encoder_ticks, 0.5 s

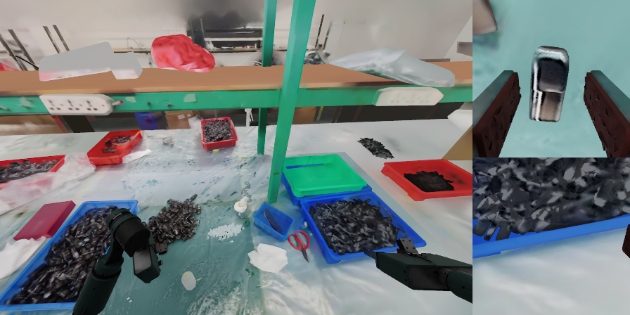R joints 109 -73 62 146 -2 -110 -147, 416 -425 137, 65 -1 -76, -2 -100 0, 86. L joints -105 -100 130 -126 8 135 23, 422 290 14, 0 0 -100, -85 -53 0, 34. Base. Camera 207 -1 645, 79 2 -61, 2 -100 -1
3291,1223,2753,3710,2021,796,370,86,857,913,3522,612,2135,3581,2309,34,0,0,2048

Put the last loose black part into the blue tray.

3291,1223,2753,3710,2021,796,370,86,856,924,3522,610,2119,3575,2303,8,0,0,2048
